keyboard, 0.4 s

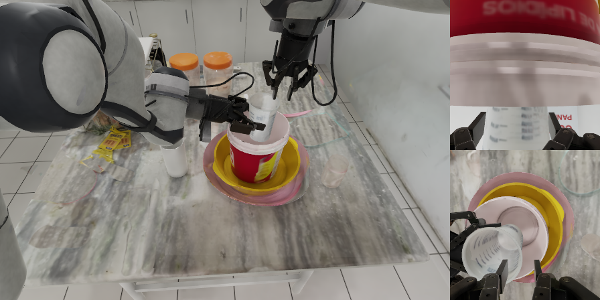R 151 398 596, -8 100 2, 100 8 -2, 36. L 103 484 603, 95 30 6, -7 1 100, 78. Camera 717, -1 72 70, 100 1 0

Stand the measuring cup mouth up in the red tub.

R> a2 f25 w1 L> x40
